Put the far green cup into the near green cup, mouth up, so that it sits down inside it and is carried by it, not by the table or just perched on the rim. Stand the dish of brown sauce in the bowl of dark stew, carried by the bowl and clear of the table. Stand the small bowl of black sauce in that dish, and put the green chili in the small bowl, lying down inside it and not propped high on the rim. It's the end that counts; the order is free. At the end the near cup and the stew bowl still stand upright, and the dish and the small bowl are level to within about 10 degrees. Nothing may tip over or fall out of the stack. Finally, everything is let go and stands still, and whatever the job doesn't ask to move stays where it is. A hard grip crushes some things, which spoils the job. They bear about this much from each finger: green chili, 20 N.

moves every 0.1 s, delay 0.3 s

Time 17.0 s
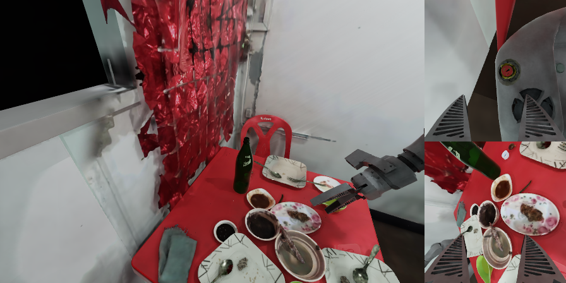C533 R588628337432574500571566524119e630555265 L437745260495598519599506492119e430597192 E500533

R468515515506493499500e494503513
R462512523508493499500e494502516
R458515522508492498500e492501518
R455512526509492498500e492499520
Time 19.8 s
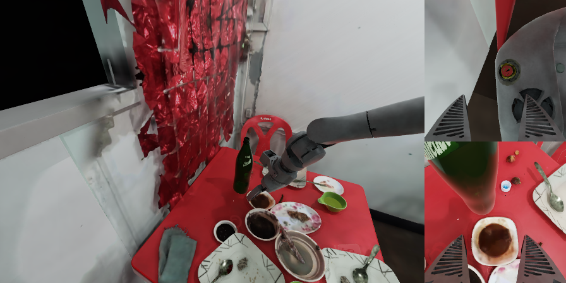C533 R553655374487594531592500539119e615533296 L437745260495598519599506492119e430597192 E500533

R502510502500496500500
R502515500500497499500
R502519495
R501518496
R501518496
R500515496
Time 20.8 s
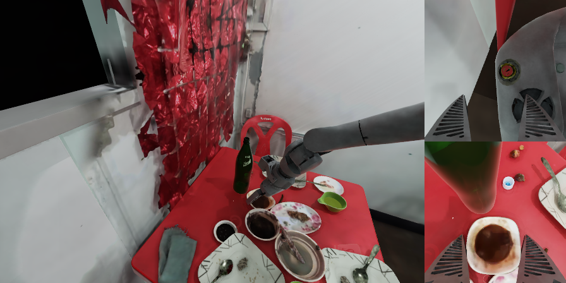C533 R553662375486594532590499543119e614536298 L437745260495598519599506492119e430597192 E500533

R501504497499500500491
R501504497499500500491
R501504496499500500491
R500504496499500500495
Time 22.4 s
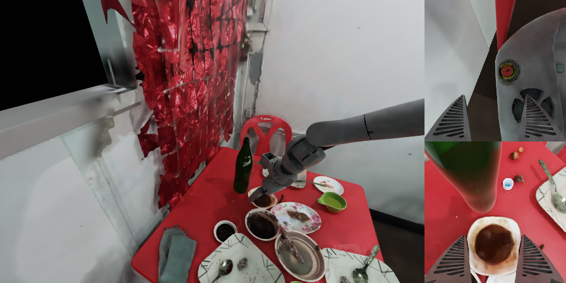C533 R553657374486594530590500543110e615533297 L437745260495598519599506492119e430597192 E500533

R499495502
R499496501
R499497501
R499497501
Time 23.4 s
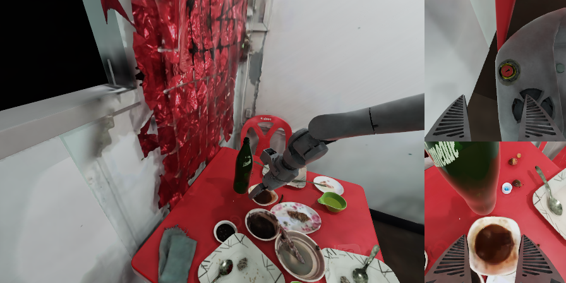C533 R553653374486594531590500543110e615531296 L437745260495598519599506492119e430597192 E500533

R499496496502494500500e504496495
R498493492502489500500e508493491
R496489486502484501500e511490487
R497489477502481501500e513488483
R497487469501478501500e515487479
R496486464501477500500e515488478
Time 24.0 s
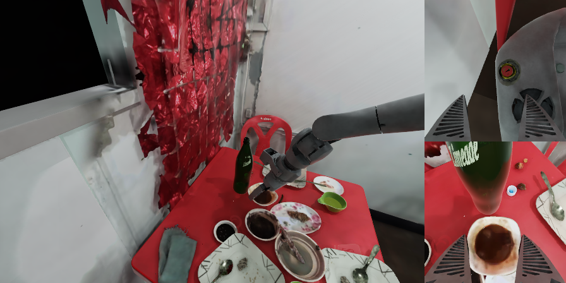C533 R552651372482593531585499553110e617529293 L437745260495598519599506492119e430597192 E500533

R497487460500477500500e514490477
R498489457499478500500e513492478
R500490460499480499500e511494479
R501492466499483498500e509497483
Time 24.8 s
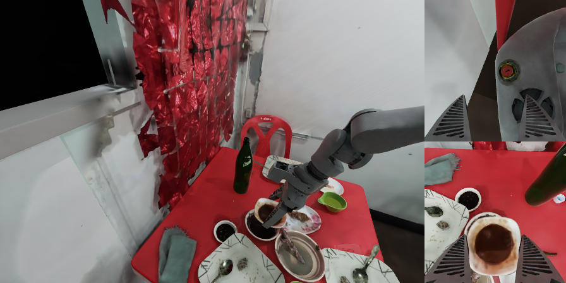C533 R551644343469594515542499591110e627523278 L437745260495598519599506492119e430597192 E500533

hold
hold
hold
R495501500
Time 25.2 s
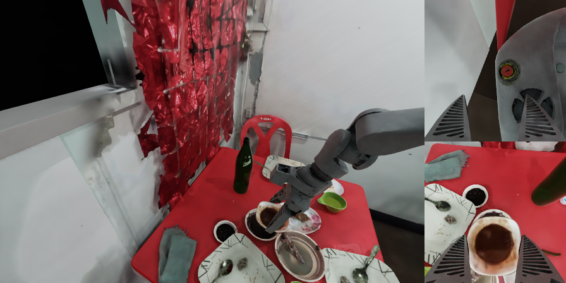C533 R551643340469594513538500593110e627522277 L437745260495598519599506492119e430597192 E500533

R490501501
R488505501
R489509499
R491511499
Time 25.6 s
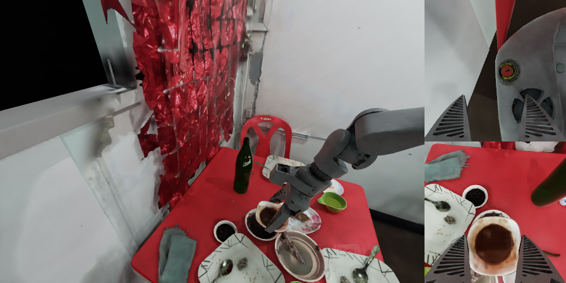C533 R550643341469594514538499593110e627522277 L437745260495598519599506492119e430597192 E500533

R492512499
R494514498
R496514498
R498510498
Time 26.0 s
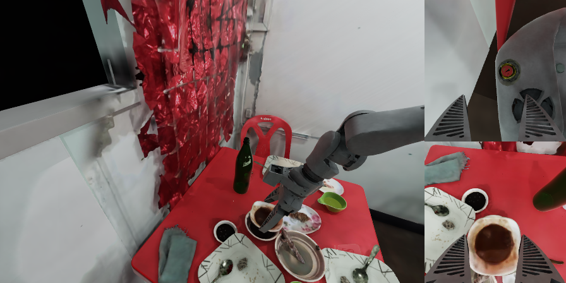C533 R546645342469594514537499593110e625523281 L437745260495598519599506492119e430597192 E500533

R498508498
R498509499
R498510499
R499509499
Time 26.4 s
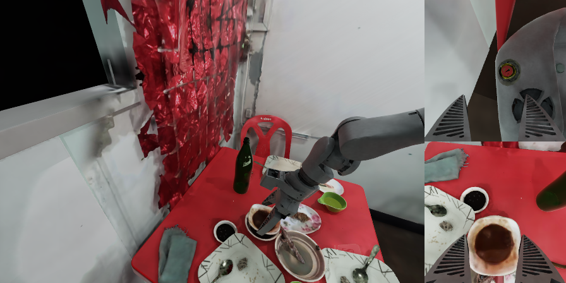C533 R545649342469594513537499593110e624524284 L437745260495598519599506492119e430597192 E500533

R499509499
R500506499
R500505499
R500505500
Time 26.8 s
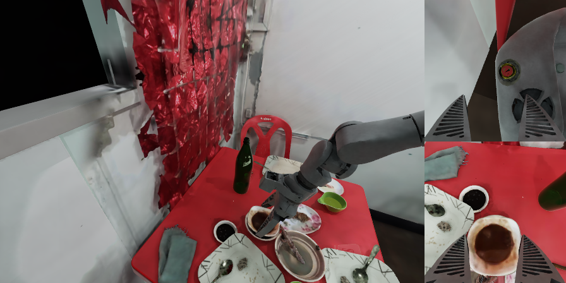C533 R545652342468594513538500593110e624525284 L437745260495598519599506492119e430597192 E500533

R500504499
R500503499
R500502499499499500514
R500502499499499500510
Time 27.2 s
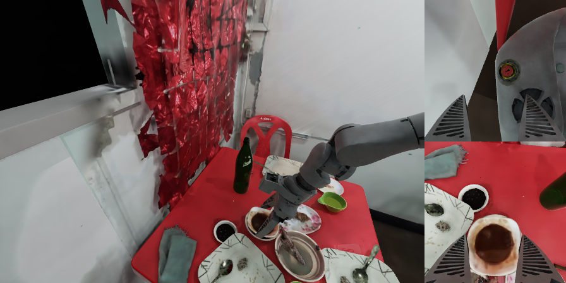C533 R545653342468594513538500593110e623526285 L437745260495598519599506492119e430597192 E500533

R499498500500500500507
R499493499
R500489499500500500495
R501487501500500500495
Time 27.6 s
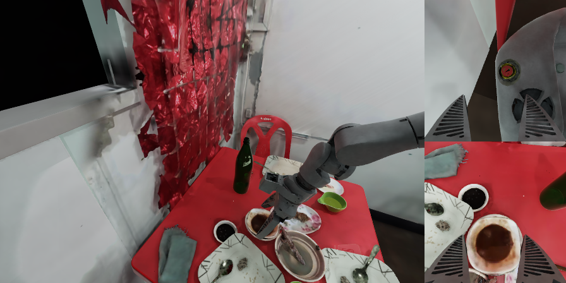C533 R545653342468594513537500593118e623526285 L437745260495598519599506492119e430597192 E500533

R500492500499500500491
R501497499499500499491
R501499499500500499491
R501499501500500500495
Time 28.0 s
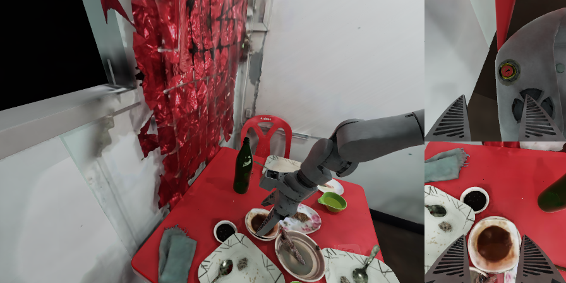C533 R544650342468594513537500593112e624525284 L437745260495598519599506492119e430597192 E500533

hold
hold
hold
hold
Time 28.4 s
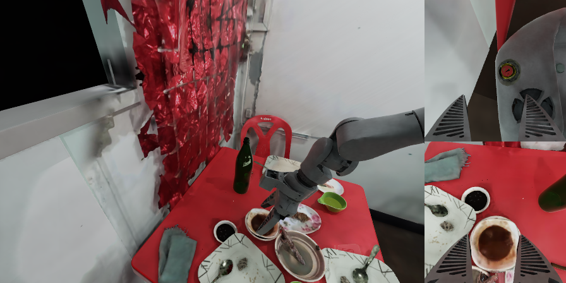C533 R544649341469594512537500593101e624524284 L437745260495598519599506492119e430597192 E500533

R499499502501499500500e499499501
R494498509503496500500e497498505
R488496516505491500500e493497510
R480495521508486500500e490496515
R473495521509481500500e486495518
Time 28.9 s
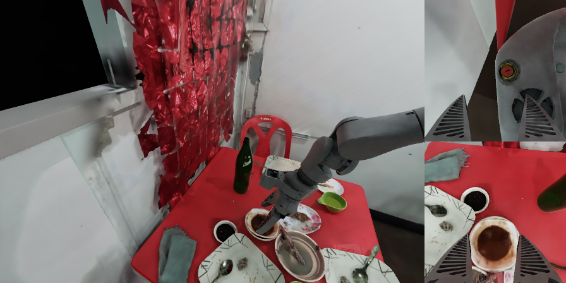C533 R544649342468594513536499593101e623524285 L437745260495598519599506492119e430597192 E500533

R465494519509476500500e482494522
R459495515510471499500e478494525
R454497506510467498500e475495526
R452500495509464497500e472496527
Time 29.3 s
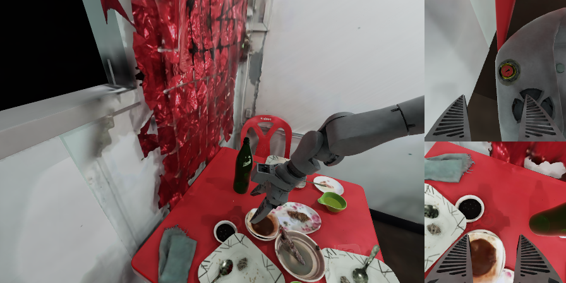C533 R536645352465592517514487598101e619521290 L437745260495598519599506492119e430597192 E500533

R455504485507461495500e469497526
R460508476506459493500e467499526
R468513470505458491500e465500524
R478517466504458489500e464502522
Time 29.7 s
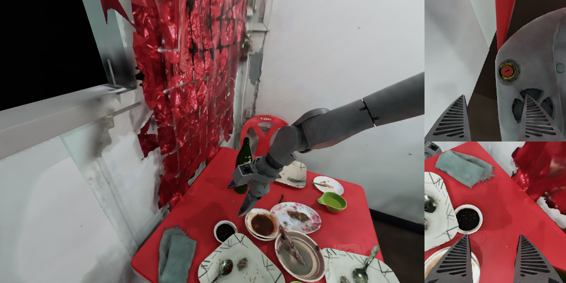C533 R519643355462591514467473590101e609519300 L437745260495598519599506492119e430597192 E500533

R487519467504459488500e464503520
R496520470504461487500e465504517
R503519476504464486500e466505514
R507517482503468487500e469506512
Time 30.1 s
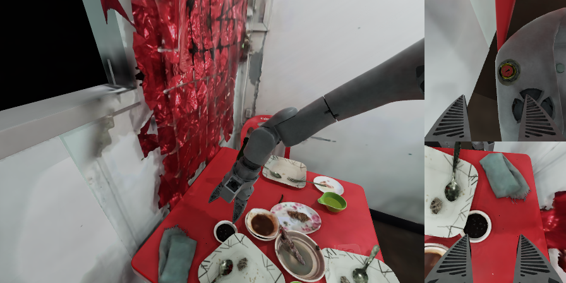C533 R508647346471596501419475553101e596518309 L437745260495598519599506492119e430597192 E500533

R508514488503472488500e473506509
R508511492503478490500e478505507
R506508494502484492500e483504505
R503506496501490495500e490504503
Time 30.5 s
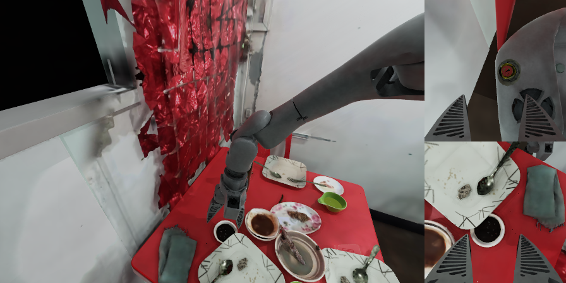C533 R510653339490600498401490506101e584519314 L437745260495598519599506492119e430597192 E500533

R500504496500496499500e496503501
R500503496
R500502497
R501502498
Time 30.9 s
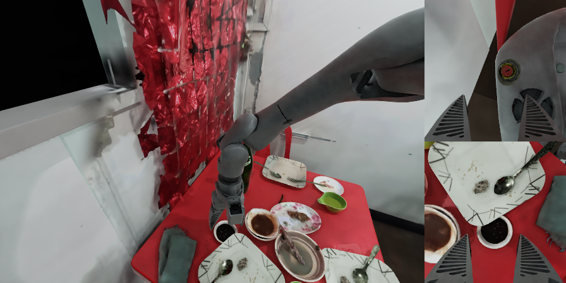C533 R513655338500600501401500487101e578520316 L437745260495598519599506492119e430597192 E500533

R501502498
R501502498
R500501498
R500501498
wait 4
R500502498500492499500
R501504497500485499500
R500506497499482500500
R500507498499482500500
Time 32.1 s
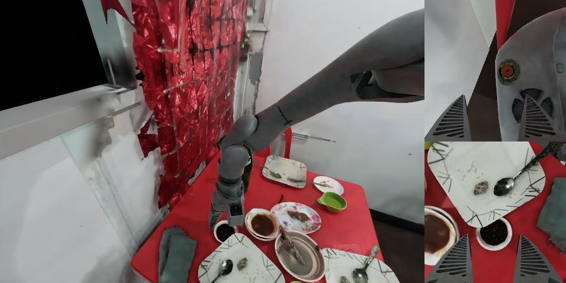C533 R513656338500600501401500484101e578521316 L437745260495598519599506492119e430597192 E500533

R501510499499490499500
R500513499
R500515500
R499515500
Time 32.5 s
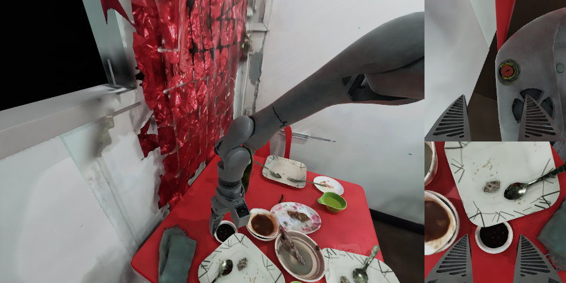C533 R513658337500600500407500462101e575522317 L437745260495598519599506492119e430597192 E500533

R499511501
R499508501
R499504502501500500495
R499502502501500500495
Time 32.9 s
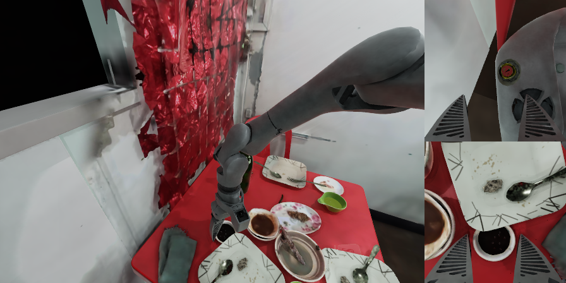C533 R513664336501600499408500461101e574526317 L437745260495598519599506492119e430597192 E500533

R499500501501500500491
R500500501500500500491
R500500502500500500491
R500500501500500500491
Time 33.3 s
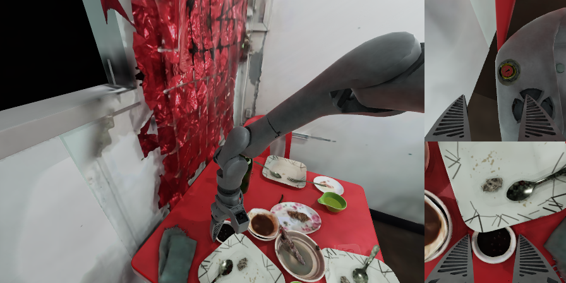C533 R513665336501600499408500461094e574527317 L437745260495598519599506492119e430597192 E500533

R500500499500500500495
R500500500500500500495
R497499505500500500495
R494498510500500500506
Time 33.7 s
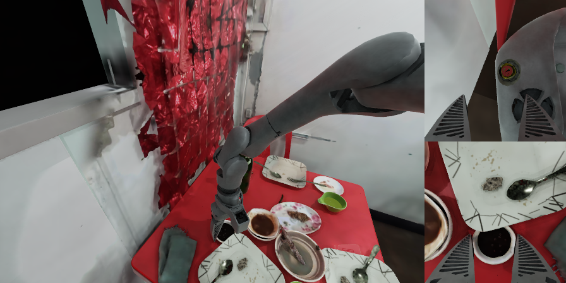C533 R513665336501600500408500461089e573527318 L437745260495598519599506492119e430597192 E500533

R491497510
R489496509
R493498504
R494495502
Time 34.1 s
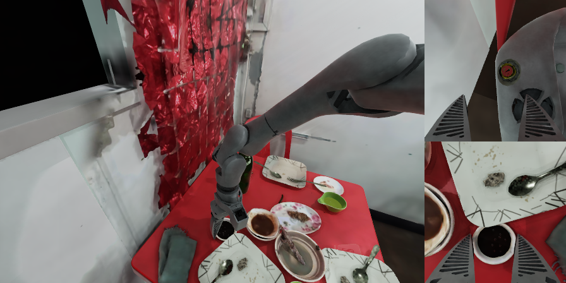C533 R512665339501600500408501461089e572528318 L437745260495598519599506492119e430597192 E500533

R494491502
R495486502
R498483502
R499481501
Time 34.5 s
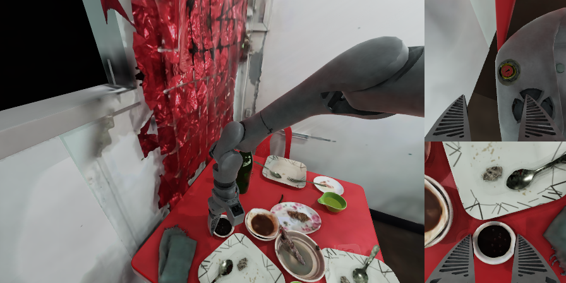C533 R510664341501600499408501461089e570528318 L437745260495598519599506492119e430597192 E500533

R499486501
R499486501
R499484500
R498481501
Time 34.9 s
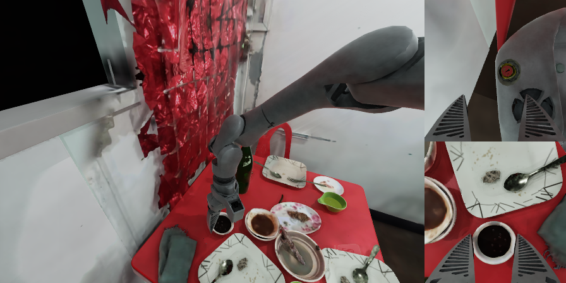C533 R510659341501600499408501461089e571525318 L437745260495598519599506492119e430597192 E500533

R498486502
R499492502
R499496501
R498497500
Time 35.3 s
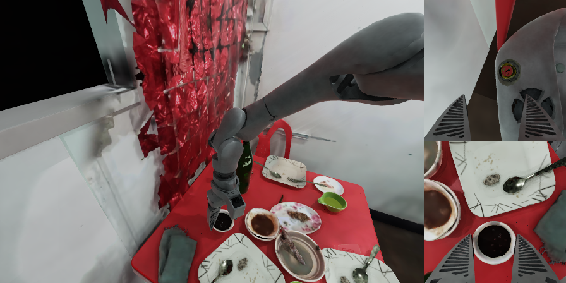C533 R510654341501600499408501461089e571522317 L437745260495598519599506492119e430597192 E500533

R498497500
R498497500
R499497501
hold
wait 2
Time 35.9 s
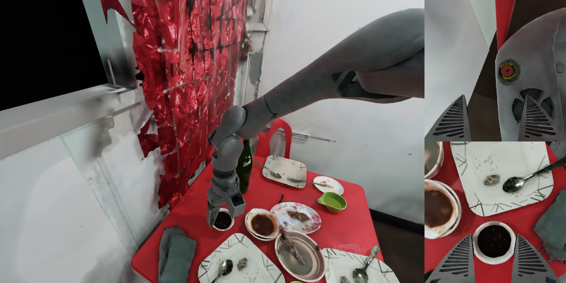C533 R510653341501600499408500461089e572521317 L437745260495598519599506492119e430597192 E500533

hold
R508498502e508498499
R529494507e524496496
R553490512e543493490
R569488511e555492484
R570488505e557494479
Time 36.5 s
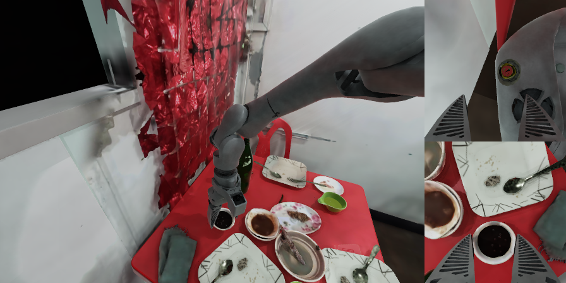C533 R512652342501600499408500461089e575520316 L437745260495598519599506492119e430597192 E500533

R558490499e549496478
R538494497e532498484
R516497498e515499492
R505500500
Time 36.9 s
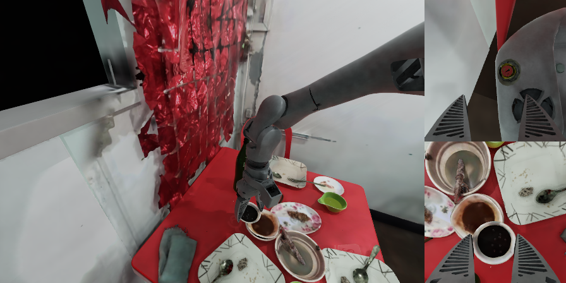C533 R537648345501600500408501460089e592518311 L437745260495598519599506492119e430597192 E500533

R502501500
R502501501
R502501501
R502501501
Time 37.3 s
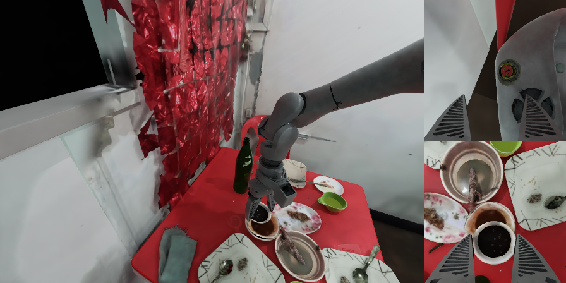C533 R543647344500600499408500461089e599518307 L437745260495598519599506492119e430597192 E500533

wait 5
R503501494
R505502489
R505503489
R505504491
R504508494
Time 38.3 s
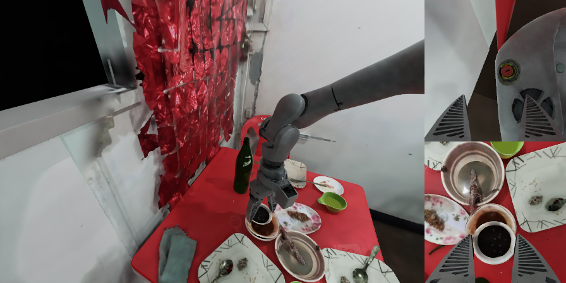C533 R544647342501600499408500461089e600518307 L437745260495598519599506492119e430597192 E500533

R502511497
R501509498
R500508497
R499507498
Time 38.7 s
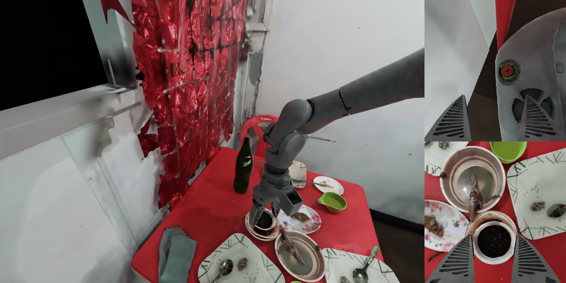C533 R546649339501600500408500460089e602518305 L437745260495598519599506492119e430597192 E500533

R499507498
R499507499
R499505499
R499503499
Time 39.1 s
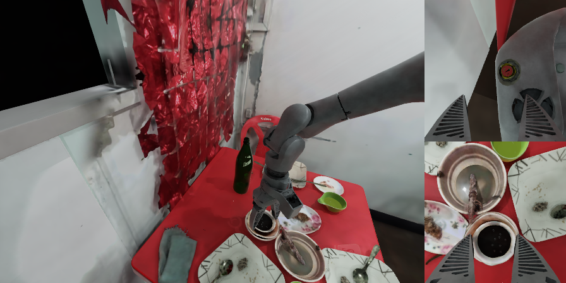C533 R547652339501600500408500461089e603520305 L437745260495598519599506492119e430597192 E500533

R499502499500500501514
R499502499500500501508
R500497499
R500492499
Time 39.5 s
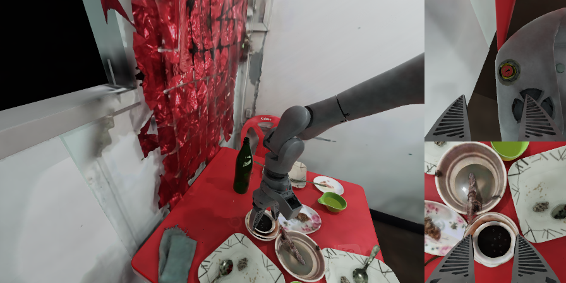C533 R546653339500600500408500461091e603520305 L437745260495598519599506492119e430597192 E500533

R500487500500500500460
R500483501500500500460
R500487501500500500460
R500486501500500500466
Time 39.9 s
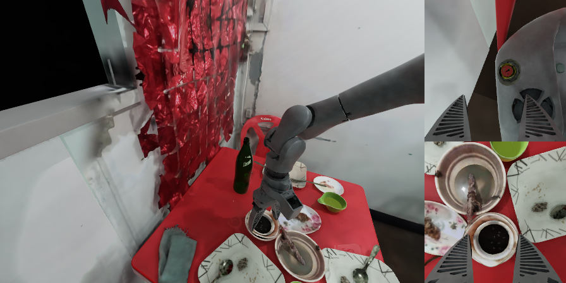C533 R546652338500600499408500461087e603520305 L437745260495598519599506492119e430597192 E500533

R499484500500500500474
R499486502501500501495
R499492502
R499496501
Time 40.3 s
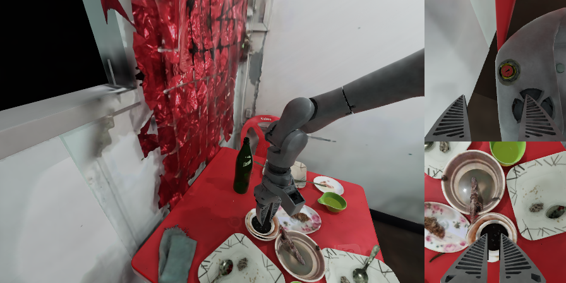C533 R547647338500600499408500461020e603517304 L437745260495598519599506492119e430597192 E500533

R499498501
R499498502
R499498502
R499498502
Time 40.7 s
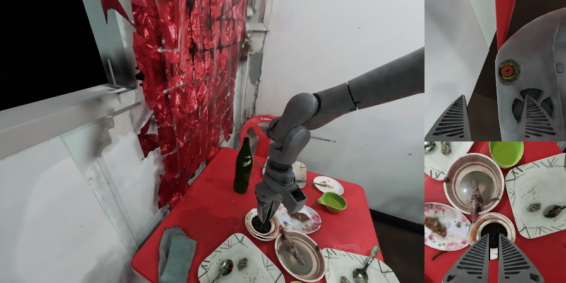C533 R547645338500600499408499461017e604516303 L437745260495598519599506492119e430597192 E500533

R499498502
R499498501
hold
hold
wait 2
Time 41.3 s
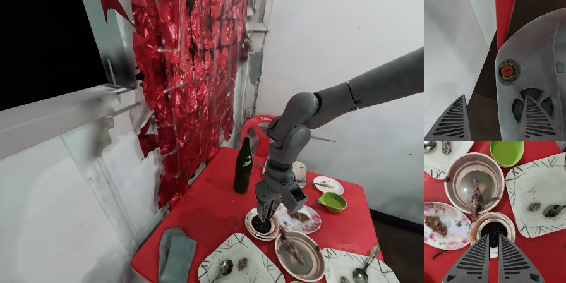C533 R547644338500600500408499461017e604515303 L437745260495598519599506492119e430597192 E500533

R501501504499502500500e498501502
R506504513499508499500e497505503
R512509523499515499500e498511504
R520514532499522499500e498517505
R527517541499528499500e498521505
R535519545499531499500e497524506
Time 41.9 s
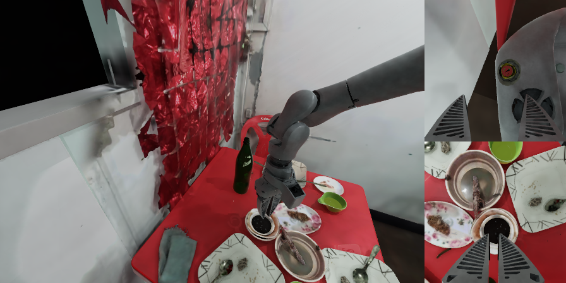C533 R548644342500600499405500468017e604516304 L437745260495598519599506492119e430597192 E500533

R541520544499532499500e497526505
R545519542499533499500e497527505
R546518538500531499500e497526504
R544515533500528499500e497524503
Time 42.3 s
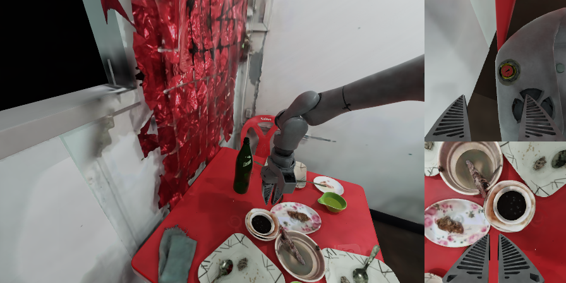C533 R558649360499600499400499506017e603524306 L437745260495598519599506492119e430597192 E500533

R539512525500524499500e497521502
R532510517500518499500e498517501
R520508508500510499500e499511501
R510507501499504499500e499506500
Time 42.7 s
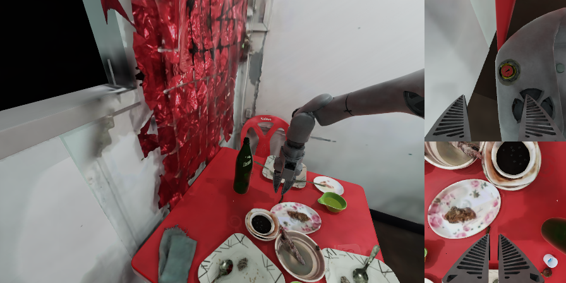C533 R575653376499600500411499546017e602532307 L437745260495598519599506492119e430597192 E500533

R503505498
R501505496
R501504495
R501504495
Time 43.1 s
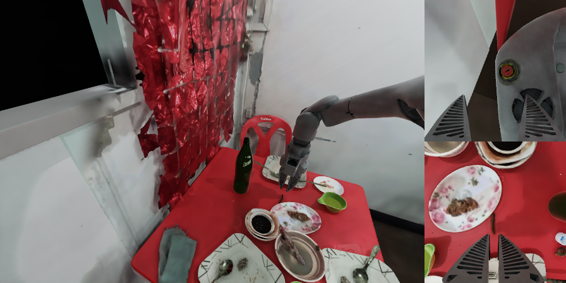C533 R582654381500600501418499557017e601536307 L437745260495598519599506492119e430597192 E500533

R501504496
R500503497
R501502498
hold
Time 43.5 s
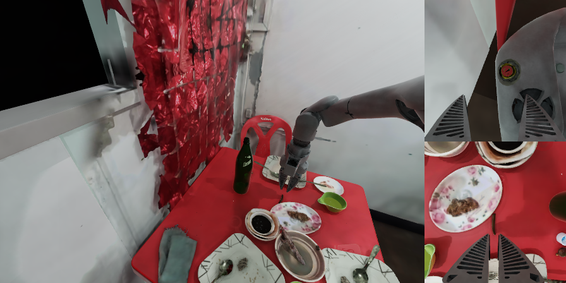C533 R582655380500600501418499558017e601536308 L437745260495598519599506492119e430597192 E500533

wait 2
R498510497e501502500
R495527493e499509500
R494532492e499512500
R497519495e500507499
